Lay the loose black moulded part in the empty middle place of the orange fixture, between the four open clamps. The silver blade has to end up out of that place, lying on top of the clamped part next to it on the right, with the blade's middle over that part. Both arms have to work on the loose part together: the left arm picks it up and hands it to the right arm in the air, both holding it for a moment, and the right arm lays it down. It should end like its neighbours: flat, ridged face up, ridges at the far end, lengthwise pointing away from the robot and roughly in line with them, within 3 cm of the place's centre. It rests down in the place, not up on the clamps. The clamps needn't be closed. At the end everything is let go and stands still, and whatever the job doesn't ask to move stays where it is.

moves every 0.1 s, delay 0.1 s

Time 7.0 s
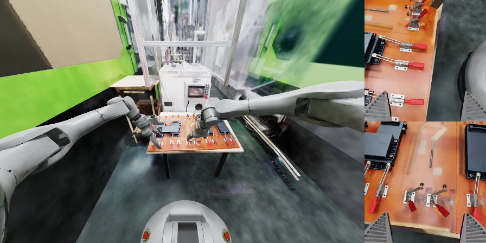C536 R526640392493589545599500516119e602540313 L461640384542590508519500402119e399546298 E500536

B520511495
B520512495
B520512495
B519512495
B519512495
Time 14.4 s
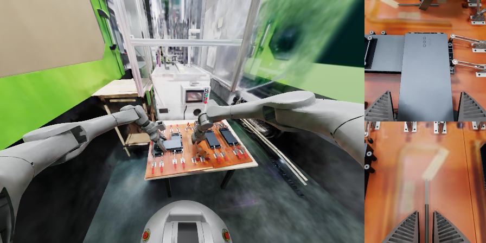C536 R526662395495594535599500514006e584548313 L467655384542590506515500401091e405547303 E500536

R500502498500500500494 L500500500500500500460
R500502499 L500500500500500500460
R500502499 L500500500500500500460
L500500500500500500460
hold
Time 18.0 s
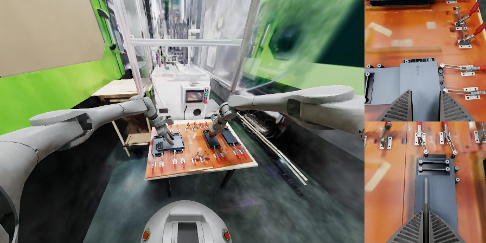C536 R558653404496594534599500513005e596543308 L478644384542591503508500400056e409538308 E500536

L481502500500497499532
L481501500500497499523
L483501500500497499533
L485502500500497500523
L492506500500498500511e497496499
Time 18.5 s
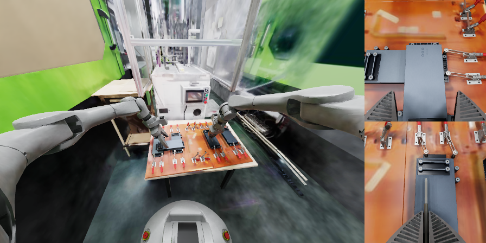C536 R558653404496594534599500513006e596543308 L469645384541591505513500401108e405538305 E500536

L498509500e501498501
L501508503
L504510503
L505513500
L505514499
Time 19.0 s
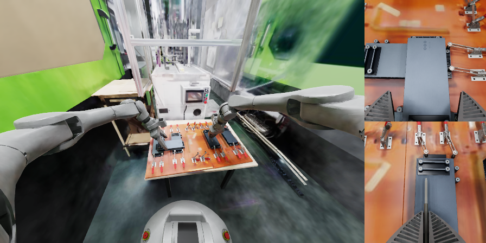C536 R558653404496594534599500513005e596543308 L468650384541591506514500401109e406539306 E500536

L504513499
L504513499
L503510500
L502507500
L501503500
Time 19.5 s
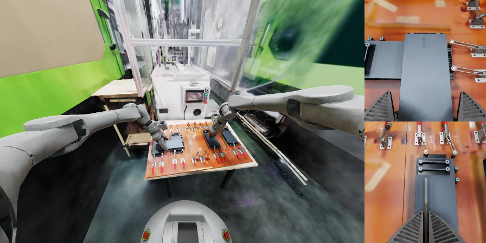C536 R558653404496594534599500513005e596543308 L470655384542591505514499401109e407541307 E500536

hold
hold
hold
L500501500500500499460
L500501500500500499460
L500500500500500500460
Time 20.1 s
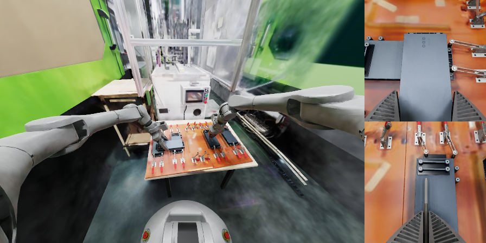C536 R558653404496594534599500513005e596543308 L470655384542591505514500401088e407541307 E500536

L500500500500500500460
L500500500500499500460
L500500500500499500460
hold
hold
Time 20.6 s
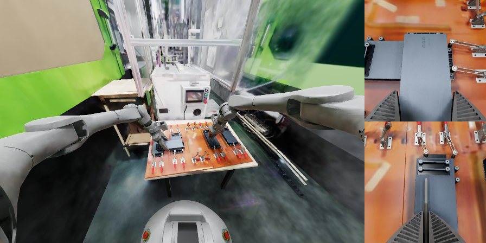C536 R558653404496594534599500513005e596543308 L470655384542591506514500401088e407541306 E500536

R503500501 L500495500
R505501501 L500489501
R510503503 L502477502
R513505503 L504467503
R510505502 L516469503501503499490
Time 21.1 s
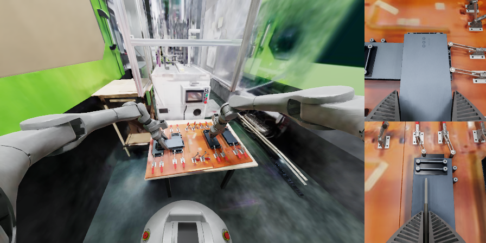C536 R560654404495594534599500513005e596543308 L470649384541591505515499401088e408539307 E500536

R506504501 L526475502501505500490
R503503501 L541485499500507500490
R501501501 L550492498500508500490
L552497497500509500490
L550497498500509500490
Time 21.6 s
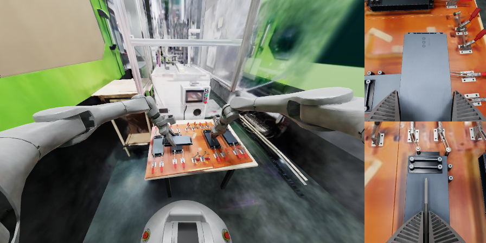C536 R562655404495594534599500513005e597544308 L489643384542591501504499400088e414536311 E500536

L538497499501507500490
L528496499501505500490
L513498500
L505498500e505494502
Le502494501
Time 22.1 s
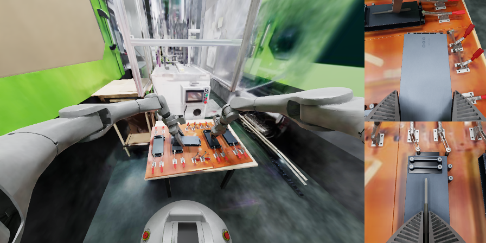C536 R562655405495594534599500513005e597544308 L500643383542591498498499400088e423536315 E500536

L501496503
L502497502
L501498501
L501498500
hold
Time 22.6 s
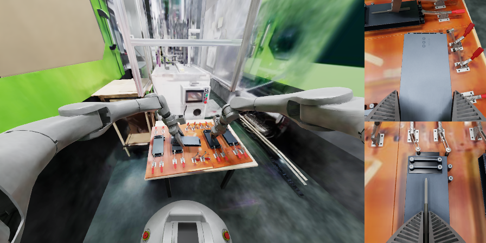C536 R562655405496594534599500513005e596544308 L500642383542591499497500400088e423535315 E500536

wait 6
R500501500
hold
R500502500
R500503500
R500503499
R500503499
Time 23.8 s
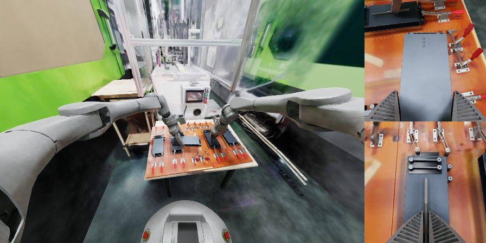C536 R562656405496594534599500513005e596544308 L500642383542591498497500400088e423535315 E500536

R500502499500500500522
R500501499500500500522
R500501499500500500517
hold
hold
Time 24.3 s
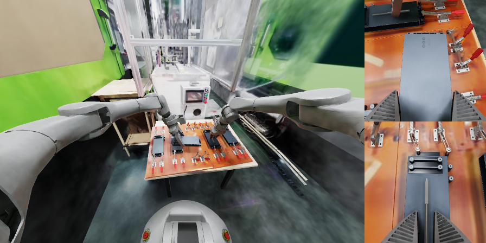C536 R562656405495594534599500513025e597544308 L500642383542591498497500400088e423535315 E500536

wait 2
R500494499500500500509
R500488498500499500509
R493474496502490501533
R488463495503482501530
R485460494504476502540
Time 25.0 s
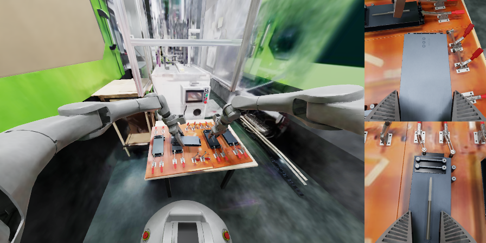C536 R559649402491593535597500526059e600540306 L500642383542591498497500400088e423535315 E500536

R482462495505473502531
R480468492504472502540
R477471491503471502530e508490495
R473477490502472502516e503494498
R471486484501472501500
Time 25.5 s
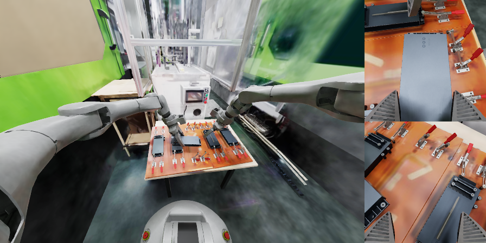C536 R548636397470591530571501570113e606533303 L500642383542591498497500400088e423535315 E500536

R466491483501471501500
R461491484501471501500
R462493484501471500500
R462493484501471500500
R464496486501473500500
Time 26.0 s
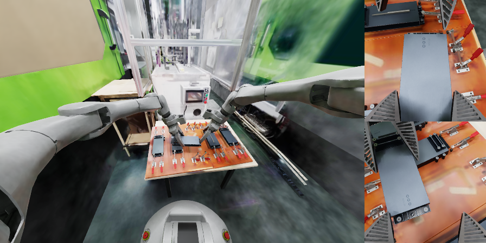C536 R531634387459590511527501596113e602532306 L500642383542591498497500400088e423535315 E500536

R466500487501476500500e480510512
R473510490500484500500e483516509
R480519492499492501500
R488520496499497500500
R491517499
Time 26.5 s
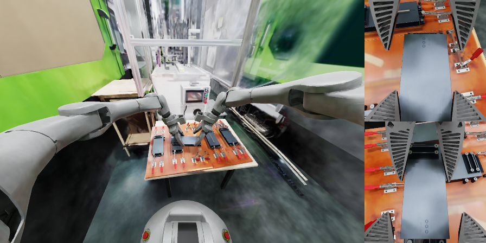C536 R520639382457590501503500600113e594536310 L500642383542591498497500400088e423535316 E500536

R495510500
R497505501
R499501502
hold
R499499501501500500460
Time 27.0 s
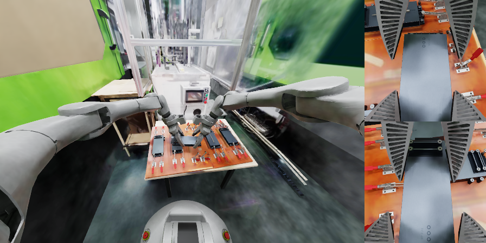C536 R519642382457590500502501600113e593538311 L500642383542591498497500400088e423535316 E500536

R499499501501500500460
R500499501500500500460
R500498501500500500460
R500499501500500500460
R499499501500500500460
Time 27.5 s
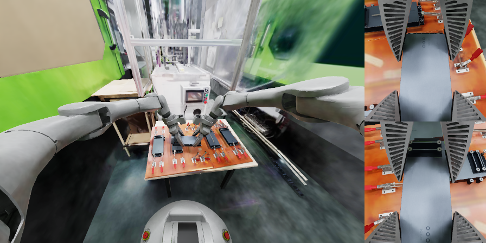C536 R518642382457590501502500600088e593538311 L501642383542591498497500400088e423535316 E500536

hold
hold
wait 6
L500500501500500500529
L500500500500500500529
L500500500500500500526
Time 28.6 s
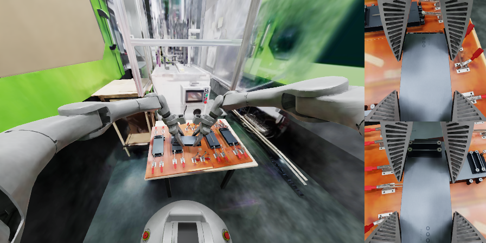C536 R518642383457590501502500600088e592538311 L500642383542591499497500400112e423535315 E500536

hold
hold
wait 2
L497493500
L495486500
L484475501
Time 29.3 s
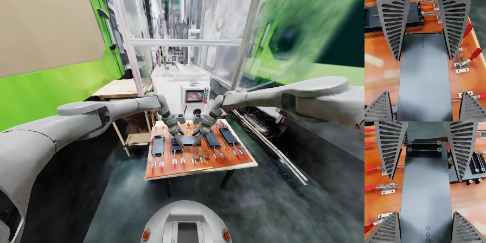C536 R518642383457590501502500600088e593538311 L500640383542591498497500400115e421533315 E500536

R501501500500501500490 L474466502
R502502501500508500490 L460467503
R502502502500513500490 L452472503
R504501504500519500490 L458480503e479481489
R505499506500523500490 L466485503e486482491
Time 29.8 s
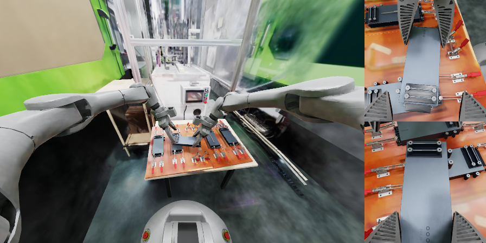C536 R518643384458590508519500598088e595538310 L481627383542591497497499400115e412526311 E500536

R507501504500524500490 L482488505
R507502504500524500490 L493493503
R507506501499524500490
R507507500499524499490e504519494
R507507500499524499490e502522494 Le504491501
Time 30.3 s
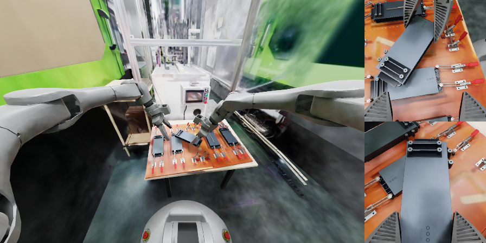C536 R520642388465590527560499580088e599541307 L476624384542591499497500400115e409522309 E500536

R509512496498523499490 L501500499e504489502
R508511498499523500490 L501494505
R506508501499523500490
R504509502499523500490 L500502499
R502510503500523500490 L500502499
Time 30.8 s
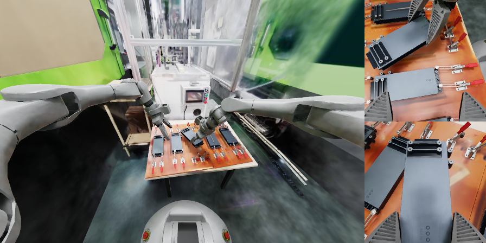C536 R524646389480591537588500548088e599550305 L477624384542591499497500400115e410520309 E500536

R500514502500521501490e492522497 Le504491502
R498518502500520501490e489523498 Le505490502
R499523499499517500490 L500496504
R498521500500514500490
R498518500500509501490
